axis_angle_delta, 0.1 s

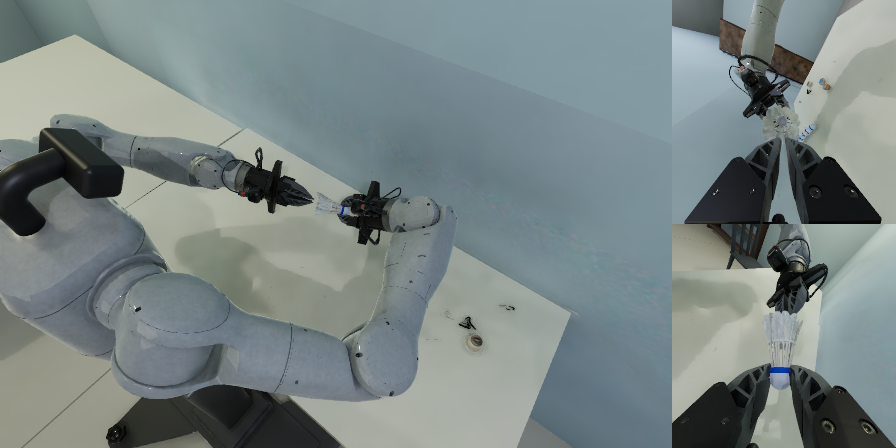R 466 -116 175, -3 86 -52, 77 35 53, 22. L 431 -27 185, 37 -92 -12, -36 -2 -93, 4. Camera 1 -465 883, 47 38 -80, 64 -77 1

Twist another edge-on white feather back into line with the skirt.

right rotation: -0.95 0.26 0.16 0.1; gripper: 0.0
left position: 0.5 -1.0 -0.2; rotation: 0.78 0.58 -0.24 0.1; gripper: 0.4
